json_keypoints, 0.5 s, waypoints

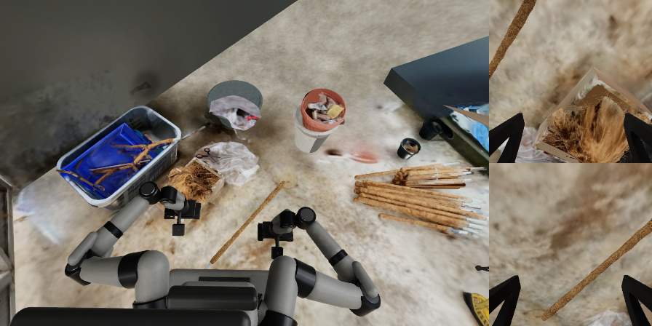R 306 -187 246, 1 1 -100, 0 100 1, 89. L 367 172 288, 2 -1 -100, -2 100 -1, 89. Camera -91 -50 1376, 56 -1 -83, 2 -100 3
{"right": {"points": [303.9, -187.9, 366.1, 305.9, -241.4, 245.7, 305.4, -132.7, 246.4]}, "left": {"points": [364.6, 173.8, 407.6, 365.7, 226.9, 286.9, 368.0, 117.7, 288.3]}}

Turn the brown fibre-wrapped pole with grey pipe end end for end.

{"right": {"points": [355.3, -163.6, 334.9, 348.5, -202.9, 214.9, 363.7, -124.6, 214.9]}, "left": {"points": [363.6, 171.8, 407.3, 364.6, 224.9, 286.6, 366.9, 115.7, 288.0]}}
